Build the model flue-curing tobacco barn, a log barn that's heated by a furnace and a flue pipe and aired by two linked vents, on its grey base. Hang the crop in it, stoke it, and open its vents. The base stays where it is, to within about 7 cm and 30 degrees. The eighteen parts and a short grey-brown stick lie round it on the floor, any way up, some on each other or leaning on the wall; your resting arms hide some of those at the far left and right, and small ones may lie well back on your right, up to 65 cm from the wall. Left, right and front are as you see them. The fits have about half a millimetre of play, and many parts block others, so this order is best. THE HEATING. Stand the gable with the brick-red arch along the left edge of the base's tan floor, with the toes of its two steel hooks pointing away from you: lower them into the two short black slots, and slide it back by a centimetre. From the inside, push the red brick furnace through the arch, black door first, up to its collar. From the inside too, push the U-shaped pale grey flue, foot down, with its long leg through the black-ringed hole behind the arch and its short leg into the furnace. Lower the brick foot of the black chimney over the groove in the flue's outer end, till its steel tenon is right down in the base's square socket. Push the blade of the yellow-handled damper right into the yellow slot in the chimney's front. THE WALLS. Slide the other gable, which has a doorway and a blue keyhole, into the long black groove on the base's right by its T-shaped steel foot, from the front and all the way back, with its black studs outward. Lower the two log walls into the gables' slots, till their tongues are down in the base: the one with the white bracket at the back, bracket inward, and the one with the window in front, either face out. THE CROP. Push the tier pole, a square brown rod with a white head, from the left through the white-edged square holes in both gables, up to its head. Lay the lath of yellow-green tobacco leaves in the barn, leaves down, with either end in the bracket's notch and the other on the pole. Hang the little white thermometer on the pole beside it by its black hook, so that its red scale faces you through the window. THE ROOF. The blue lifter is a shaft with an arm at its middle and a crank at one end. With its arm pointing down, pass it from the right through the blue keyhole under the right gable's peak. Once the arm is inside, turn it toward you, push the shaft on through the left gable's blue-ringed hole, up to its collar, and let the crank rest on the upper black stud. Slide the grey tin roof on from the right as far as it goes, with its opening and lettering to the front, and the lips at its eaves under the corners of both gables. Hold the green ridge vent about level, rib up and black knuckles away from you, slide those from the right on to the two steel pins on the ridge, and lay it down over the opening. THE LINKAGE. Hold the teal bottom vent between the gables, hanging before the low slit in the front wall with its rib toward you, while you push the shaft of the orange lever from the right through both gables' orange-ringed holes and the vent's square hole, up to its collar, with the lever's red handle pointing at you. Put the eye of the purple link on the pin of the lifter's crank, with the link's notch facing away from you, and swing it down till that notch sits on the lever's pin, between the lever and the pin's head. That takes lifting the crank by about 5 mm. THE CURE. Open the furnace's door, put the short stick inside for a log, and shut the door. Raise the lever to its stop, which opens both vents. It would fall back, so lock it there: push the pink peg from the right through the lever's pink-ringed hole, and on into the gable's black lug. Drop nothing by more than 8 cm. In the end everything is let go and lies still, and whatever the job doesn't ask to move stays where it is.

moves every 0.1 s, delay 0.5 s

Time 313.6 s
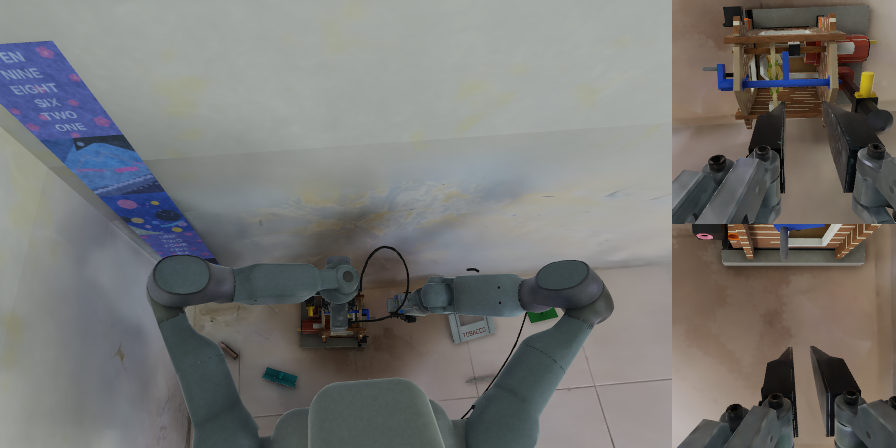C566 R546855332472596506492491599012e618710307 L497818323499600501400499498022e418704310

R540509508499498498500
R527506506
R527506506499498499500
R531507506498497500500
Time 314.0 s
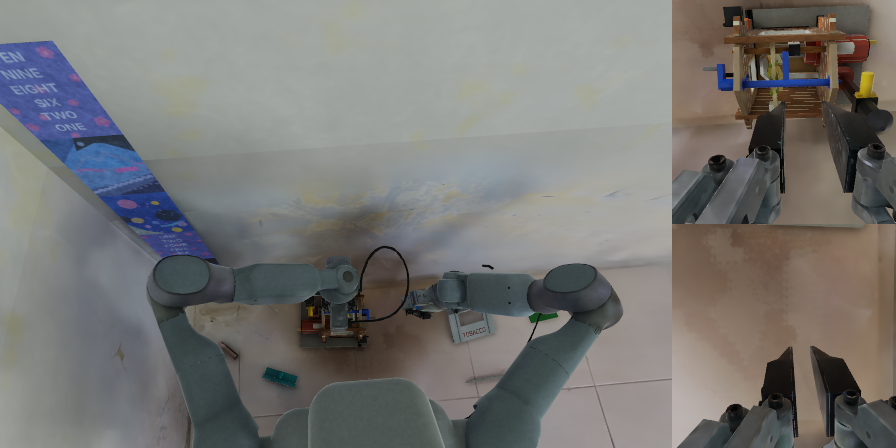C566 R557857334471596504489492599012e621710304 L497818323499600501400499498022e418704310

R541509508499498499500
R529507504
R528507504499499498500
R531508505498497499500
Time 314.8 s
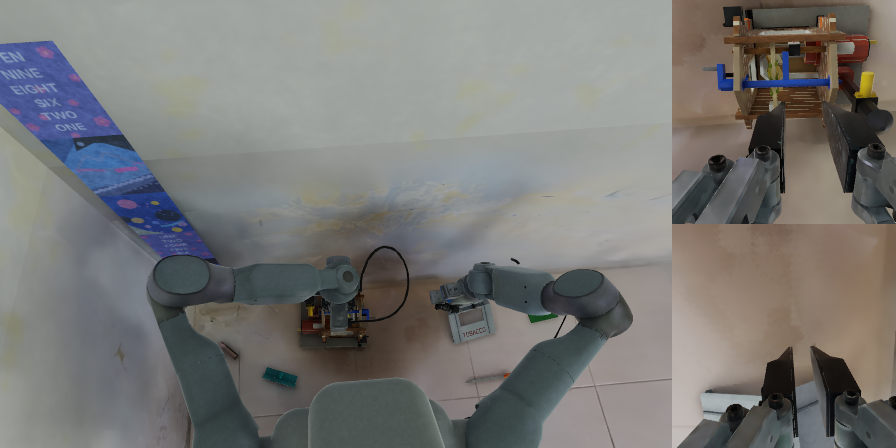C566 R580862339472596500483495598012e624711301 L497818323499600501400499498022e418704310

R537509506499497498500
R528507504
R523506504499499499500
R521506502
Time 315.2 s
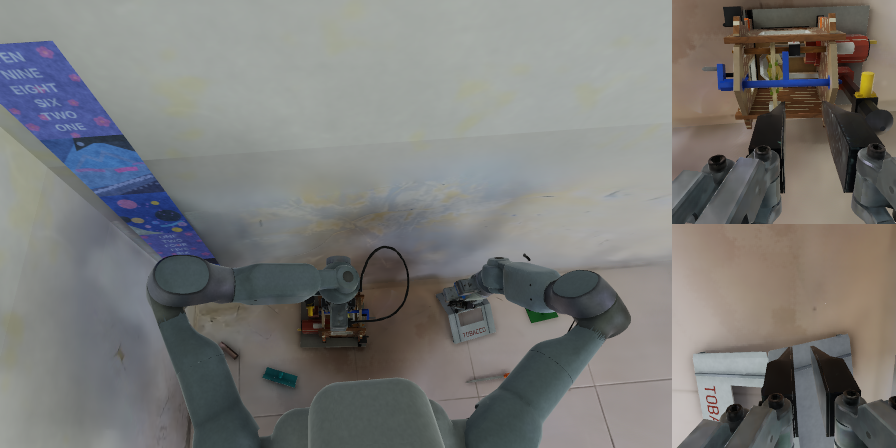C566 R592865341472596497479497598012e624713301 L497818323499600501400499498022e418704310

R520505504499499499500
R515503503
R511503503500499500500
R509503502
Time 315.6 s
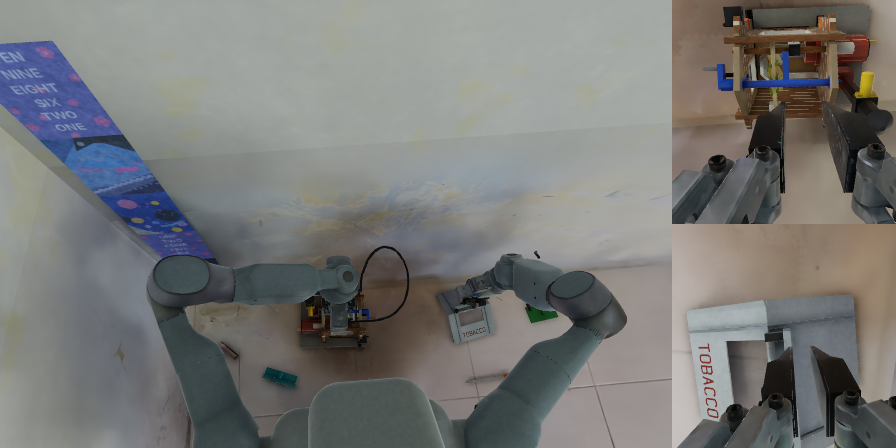C566 R603867343473596496476498597012e624716302 L497818323499600501400499498022e418704310

R508502501499499499500
R507501501
R506502502
R507502501
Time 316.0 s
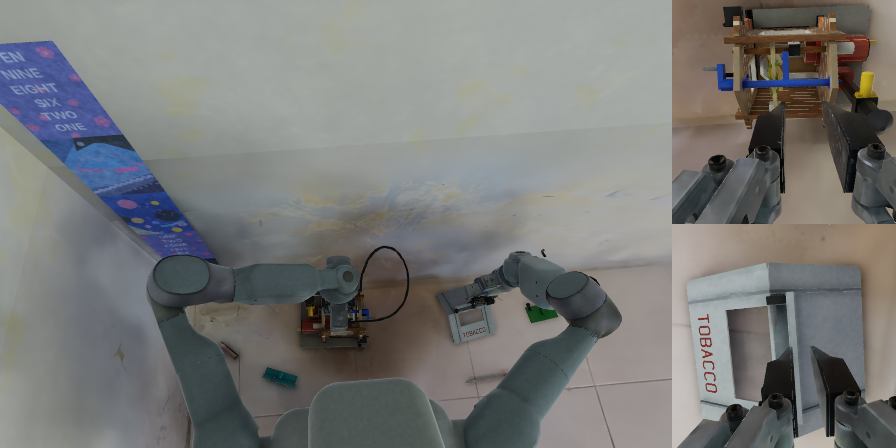C566 R609869345474596495475498597012e623718302 L497818323499600501400499498022e418704310

R505501501500499500500
R502501500
R500501500
hold
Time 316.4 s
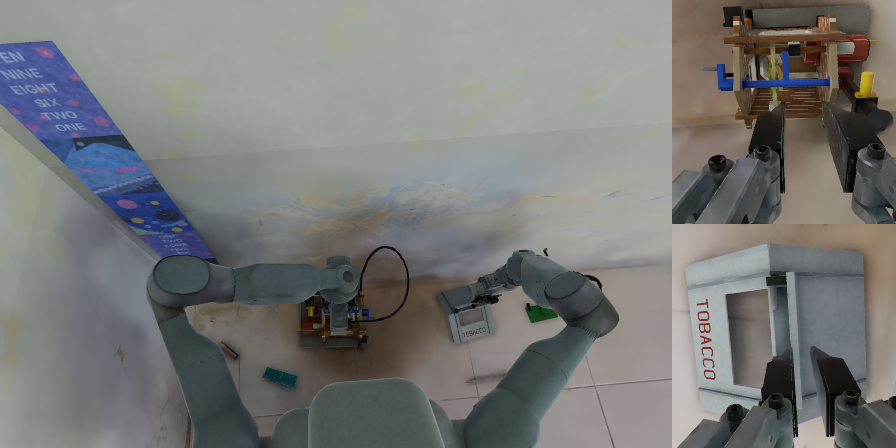C566 R613870345475597494474499597012e623719302 L497818323499600501400499498022e418704310

hold
hold
hold
R497508499
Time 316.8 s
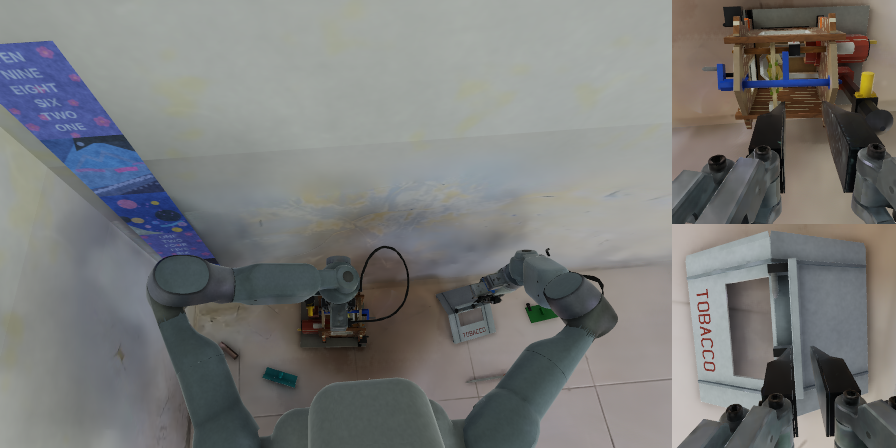C566 R614870345475597494473499596012e622721303 L497818323499600501400499498022e418704310

R495514498
R495514497
R498511498
R498510499
R498509499
R498505500
R499504501
R498506501
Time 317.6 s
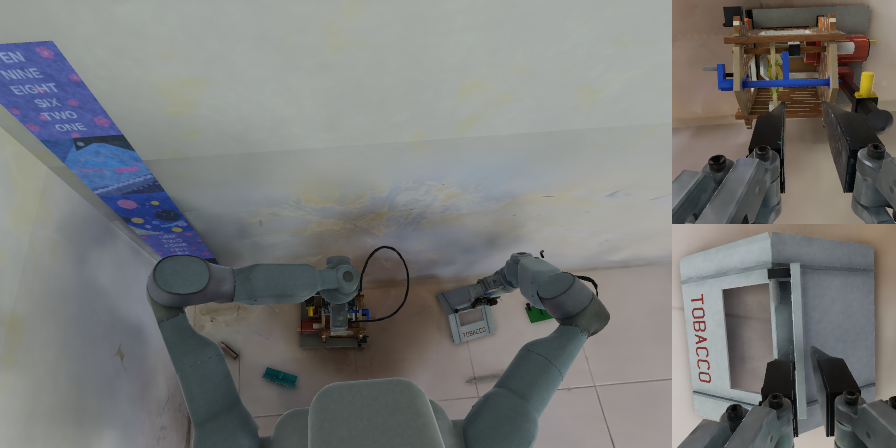C566 R612875345475597494473499596012e620724304 L497818323499600501400499498022e418704310

R498507500
R498507499
R499504500500500500488
R499502500499500501488e502505497
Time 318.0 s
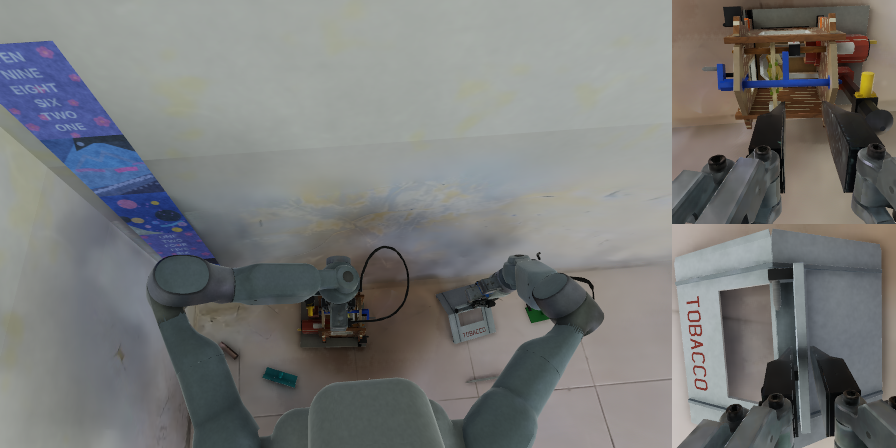C566 R612878344475597494473499596012e619727304 L497818323499600501400499498022e418704310

R500500501500500501494e503503497
R500500500500500500495
R500500499500500500495
hold
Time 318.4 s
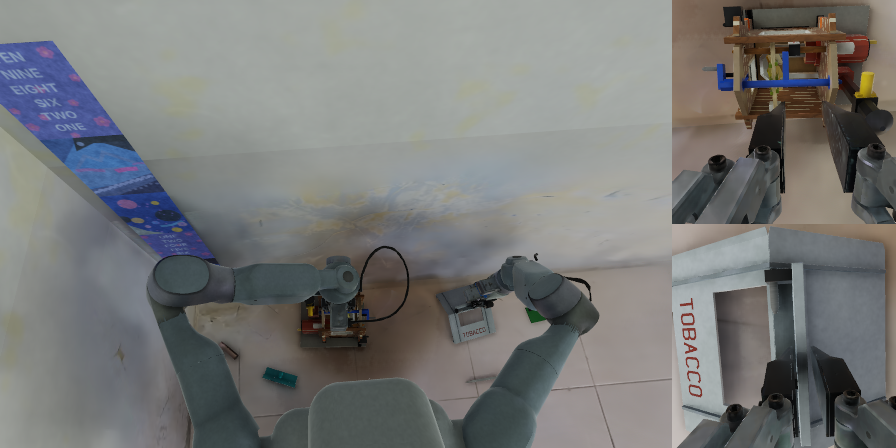C566 R611880344475597493473500596006e618729305 L497818323499600501400499498022e418704310

hold
hold
hold
R501488500 L503504495506505499500
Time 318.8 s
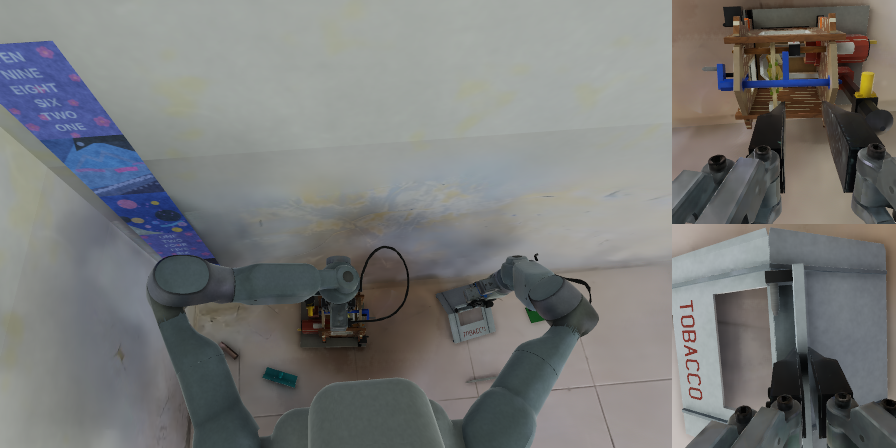C566 R611880344474596493473499596006e619728304 L497818323499600501400499498022e418704310

R501476500 L506508489513510498500
R490471501500501500495 L506510480512511498500
R476472500500502500495 L505510480510510498500
R471476498 L504509484508508498500
R469483498500502501495 L504508484507508498500
R466488496500503501495 L504508486509508498500
R461490496500503501495 L504509484509508499500
R475493499 L502507486504505500500
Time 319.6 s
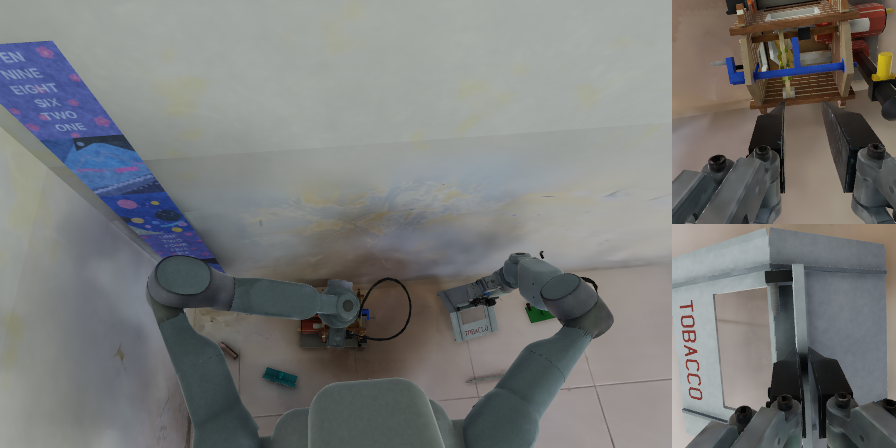C566 R608871344475597494475500597006e622721302 L500821321504598520401502511022e418705310

R474492500500501501495 L501506488504505499500e501510501
R470491500501503500495 L503506492508507498500e503513502
R459489500501503502495 L502510484508507499500
R473492500 L501507488504504500500
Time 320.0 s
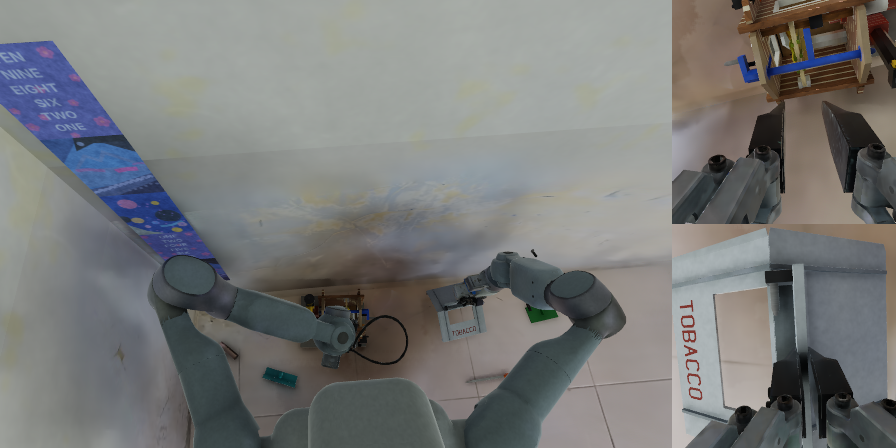C566 R596866342475597494479500598006e624714302 L502824317510594533403502523022e419707311

R475493500500502501495 L501507488504505500500
R470492500500503500495 L503507491509507499500
R459489499501502501495 L502511484509508499500e506524502
R474492501 L499508487504505500500e495522497
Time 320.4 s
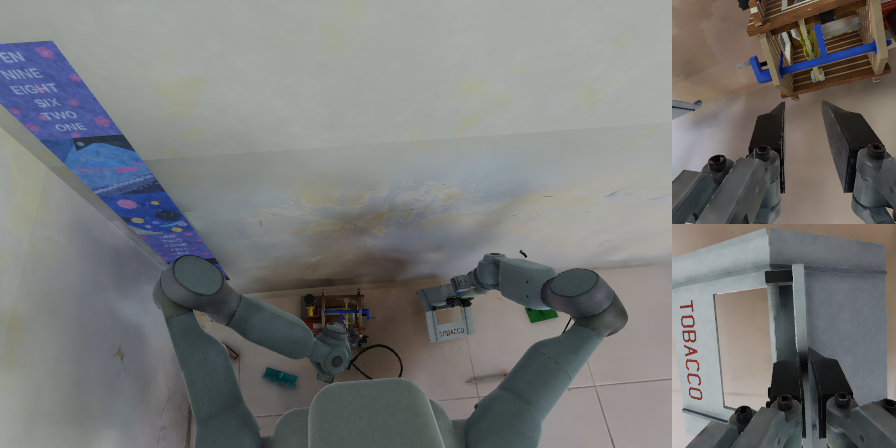C566 R584863341474596496483500599006e623712303 L504826315515589543405502531022e421710312

R475492499500502501495 L497506491
R470491500500503500495
R459489499501502502495
R473492500e498502501 Le492506496
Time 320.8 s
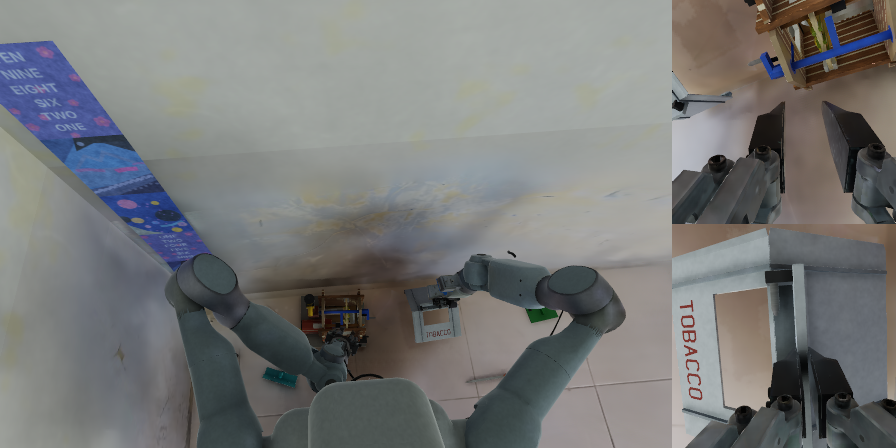C566 R573860341474597497487500599006e621711304 L506828312522583551409499540022e425714313

R476493499500502501495 Le491507496
R470492499500503500495
R462490498500502501495
R474493498
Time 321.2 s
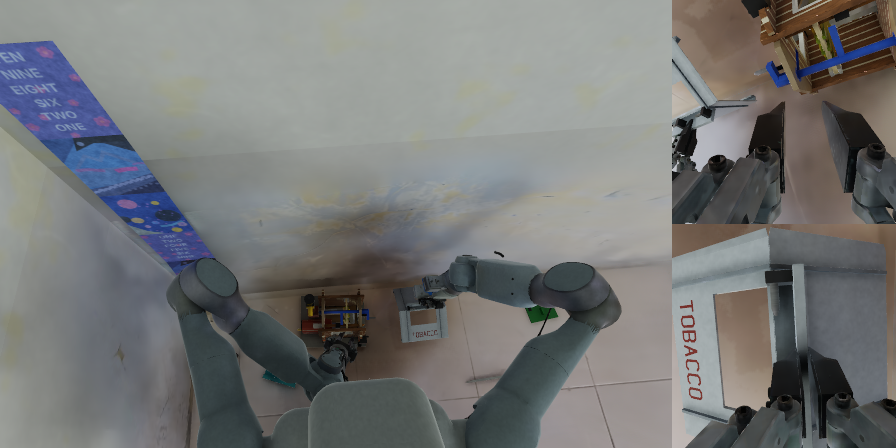C566 R562857340473596498490499600006e620710306 L505829309521584550409499541022e424718313

R480495499500501501495
R482495499500502500495
R480494499
R483495500500501501495
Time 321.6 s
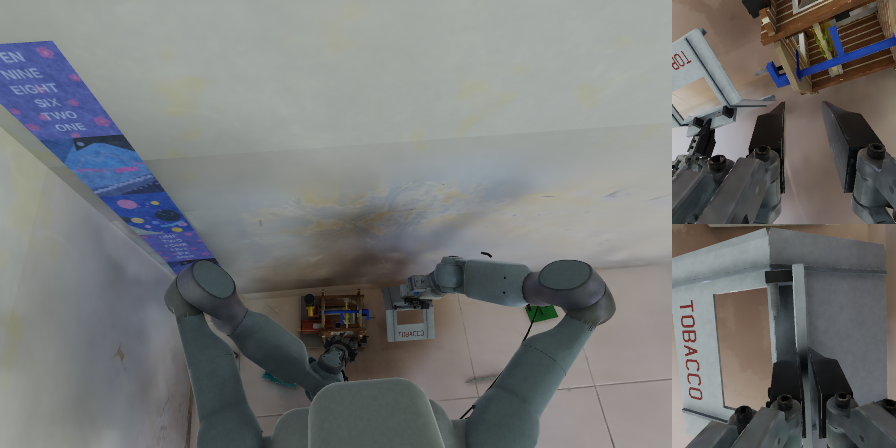C566 R551855339473596499494500600006e617710307 L505829309521584550409499541022e423720312

R486497501
R489497501
R490497500501501500495
R491497500
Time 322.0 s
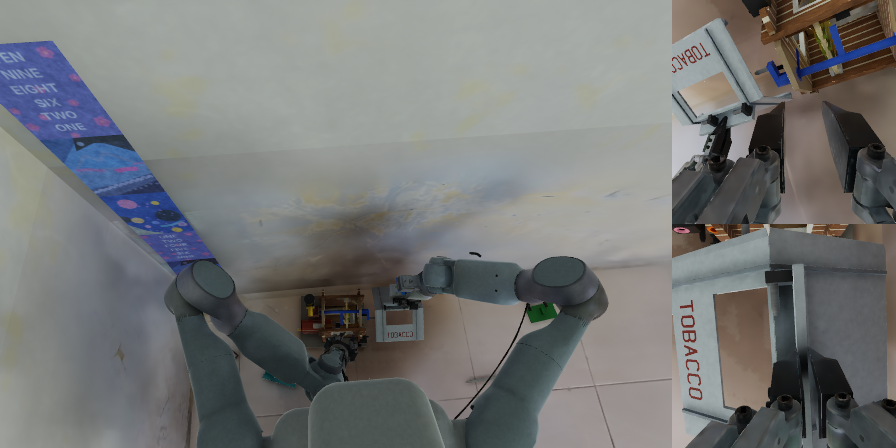C566 R545853338473596499496500600006e615711309 L505829309522584551409499541022e422720312

R490497499
R490497501
R493498501
R496498501
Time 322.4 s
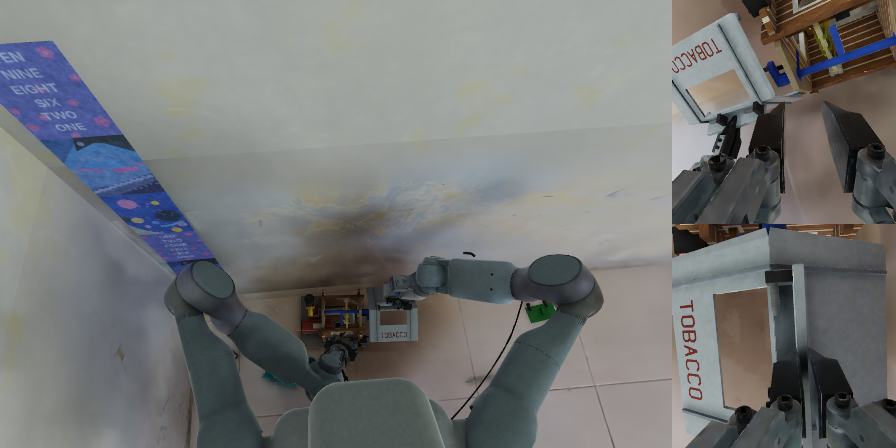C566 R541852338473596500497499600006e614711311 L505829309522584551409499541022e422720312

R498499501
R498499501
R498499502
R498499502
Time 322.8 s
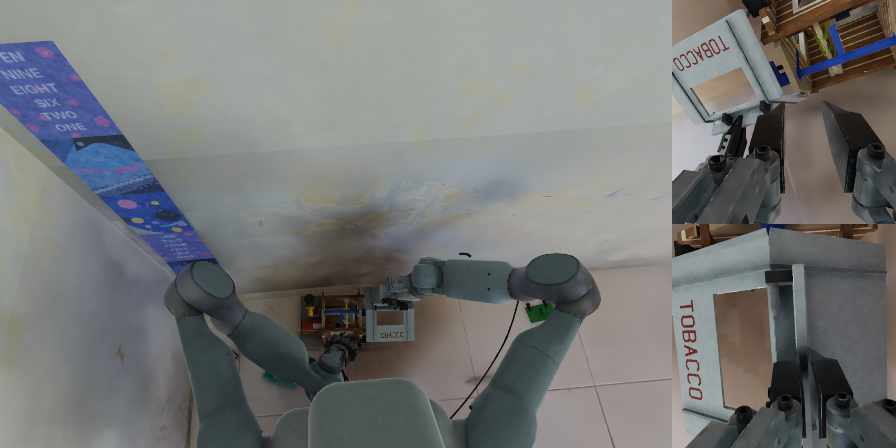C566 R538851338473596500497499600006e613711311 L505829309522584551409499541022e422720312

hold
hold
hold
hold
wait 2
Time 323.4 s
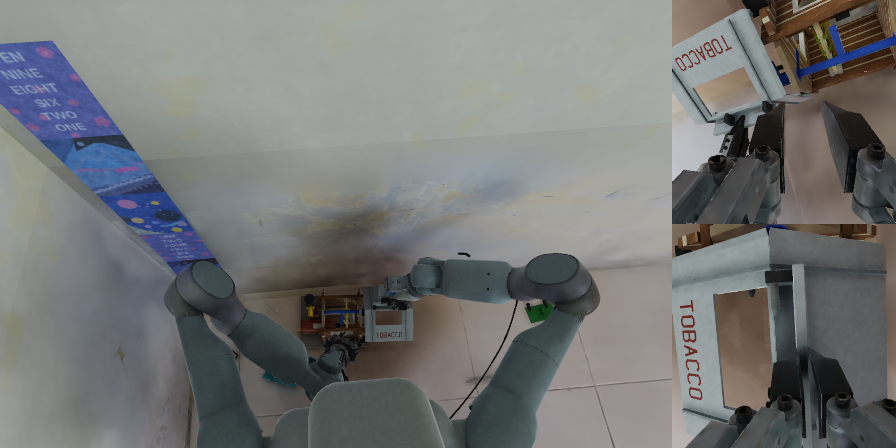C566 R538851338473596500497499600006e613711311 L505829309522584551409499541022e422720312

R500500500500501500495
hold
R497500500
R494500500
R492500500e490496507
R492500500e489495508
R497501500
R499502501
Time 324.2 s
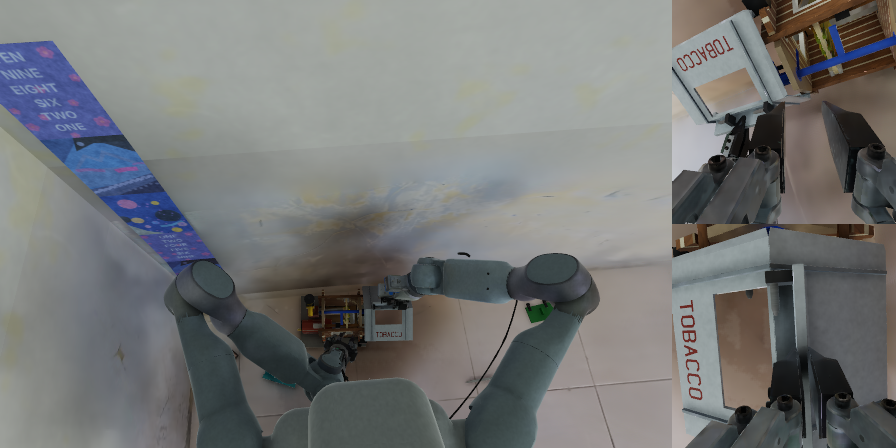C566 R538851338473596500498499600006e612711312 L505829309522584551409499541022e422720312

R498502501
R496501500
R495500500
R494500500e491496506
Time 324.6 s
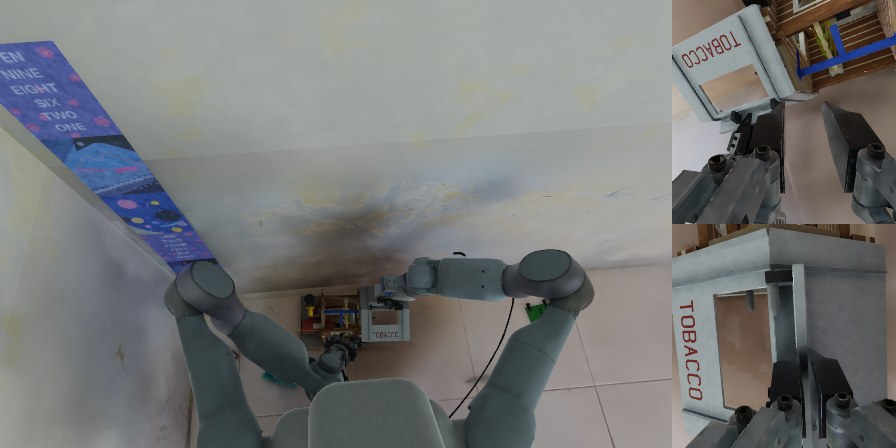C566 R535851338473596500498499600006e610711313 L505829309522584551409499541022e422720312

R493500500e489495506
R497500500
hold
hold
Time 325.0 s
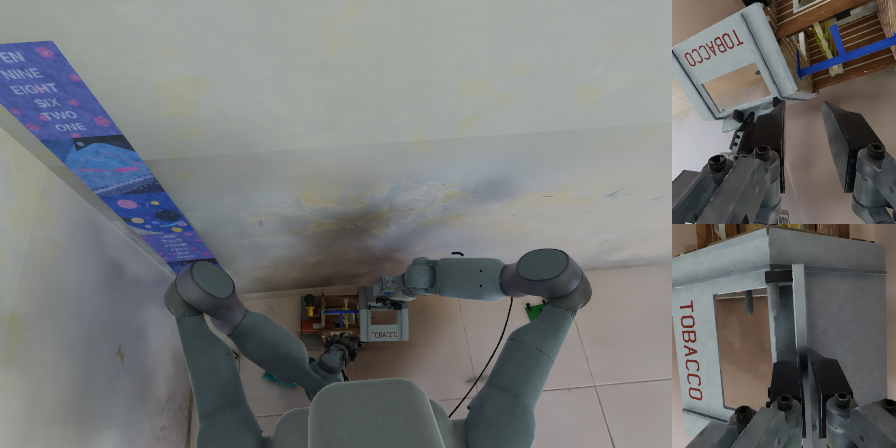C566 R534852338473596500498499600006e608710314 L505829309522584551409499541022e422720312

hold
hold
hold
hold
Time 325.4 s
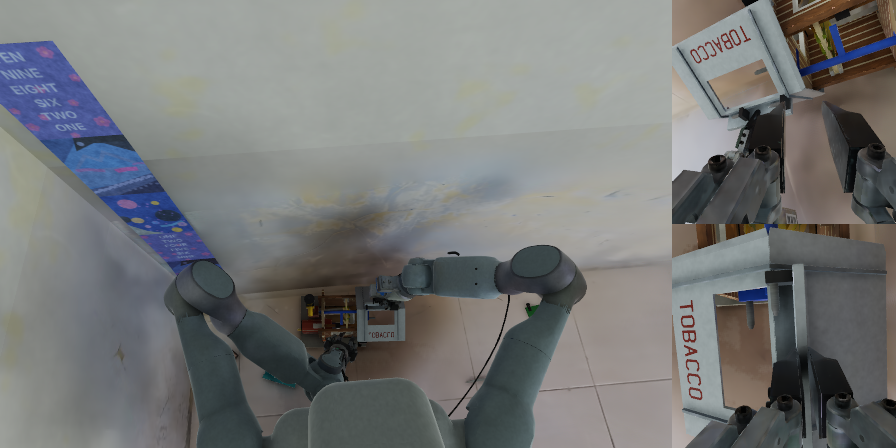C566 R532852338472596500498499600006e606710316 L505829309522584551409499541022e422720312

R494500500
R488500500
R486500500
R491500500
R492500500e490497505
R491500500e488495506
R493500500
R493500500
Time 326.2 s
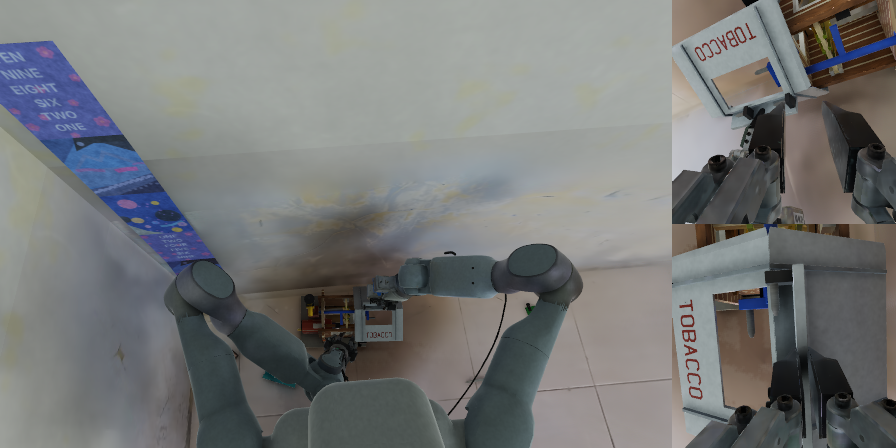C566 R529852338473596500498499600006e604710317 L505829309522584551409499541022e422720312

R493500500
R492500500
R495500500e493498503
R497500500e495497502
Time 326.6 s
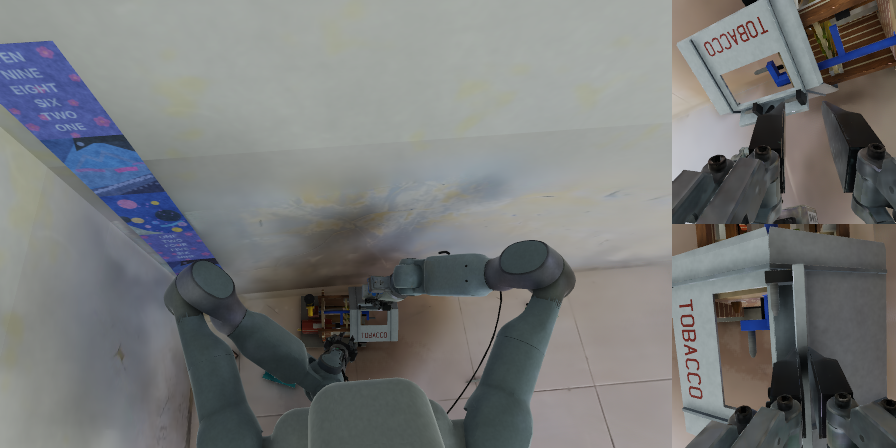C566 R525852338473596501498499600006e600709319 L505829309522584551409499541022e422720312

hold
hold
hold
R492500500
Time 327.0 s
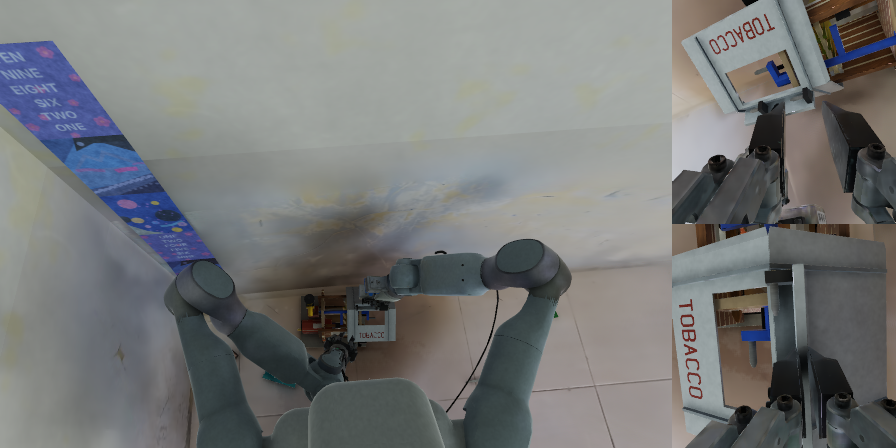C566 R523852338473596501499499600006e599709319 L505829309522584551409499541022e422720312

R483500500
R477500500
R477500499
R479500499e481499507
R482500499e481497506
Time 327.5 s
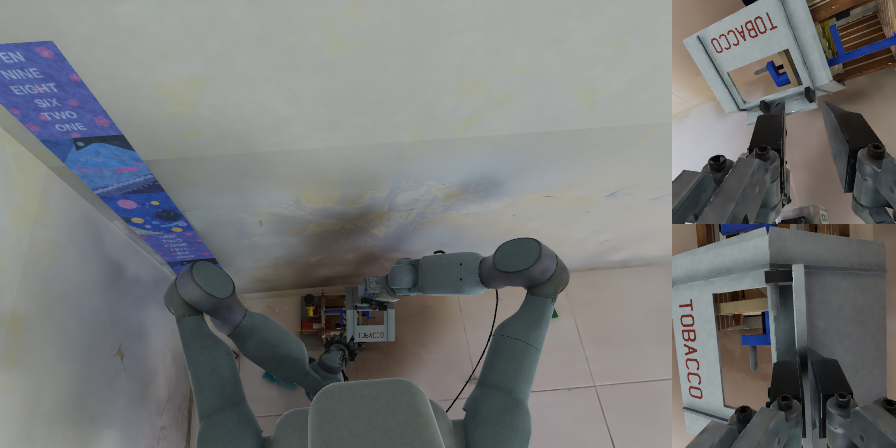C566 R523852338473596500499499600006e597709320 L505829309522584551409499541022e422720312

R487500500
R494500500
R493500500
R491500500
